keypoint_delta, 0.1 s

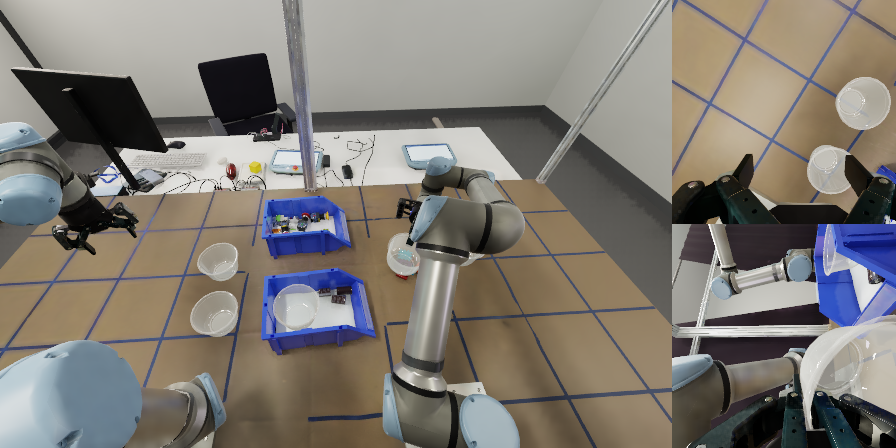R 233 690 548, -45 -4 -89, -2 100 -4, 7. L -568 552 438, -2 100 4, 82 0 58, 90. Camera 901, 0 74 68, 100 0 0

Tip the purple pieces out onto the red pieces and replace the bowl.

R490469482500568499505558510 L500500500
